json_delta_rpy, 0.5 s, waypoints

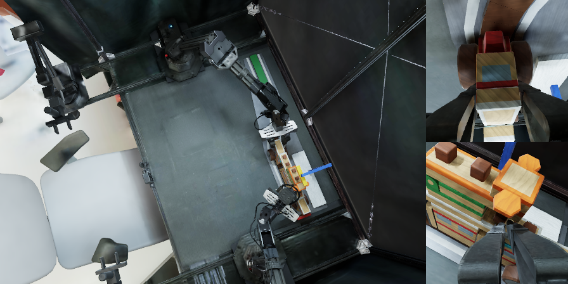R 215 -271 126, 84 28 -47, 43 -87 23, 0. L 242 -85 69, -4 -50 -87, 100 -7 0, 31. Camera -107 -197 1349, 8 18 -98, 93 -37 1

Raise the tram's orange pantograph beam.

{"right": {"position": {"x": 0.4, "y": 1.9, "z": 26.6}, "rotation": {"roll": 0.3, "pitch": -0.3, "yaw": 0.1}}, "left": {"position": {"x": 0.0, "y": 0.1, "z": 0.0}, "grip": 0.00}}
